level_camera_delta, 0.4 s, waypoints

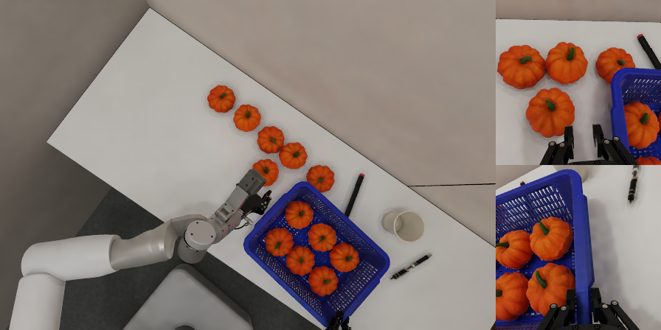R 257 920 -340, 34 59 73, 68 38 -63, 17. L 44 885 1, 57 71 42, 73 -21 -65, 23. Camera 1012, 0 100 8, 100 0 0

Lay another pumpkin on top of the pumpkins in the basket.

R500500500500500500483 L486514544499492497501
